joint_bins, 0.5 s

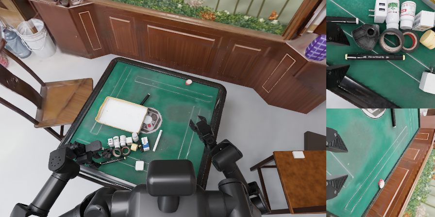R joints 8 -32 5 -143 -26 64 -7, 484 -191 117, 83 21 -52, 38 -90 23, 44. L joints 51 61 42 -136 -8 38 -81, 258 379 59, 5 -20 -98, -97 -23 -1, 38. Camera -42 26 1207, 49 -2 -87, -2 -100 1

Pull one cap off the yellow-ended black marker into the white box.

118 85 171 141 165 83 139 95 128 133 111 134 130 127 146 77
